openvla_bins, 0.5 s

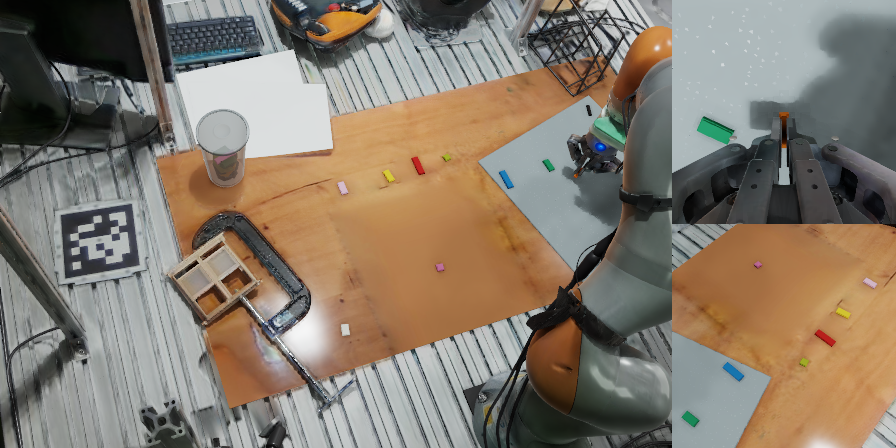R 578 -129 1601, -10 45 89, 82 55 -19, 6. Camera 1345, 10 -45 -89

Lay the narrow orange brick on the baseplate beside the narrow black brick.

132 117 132 131 122 120 1
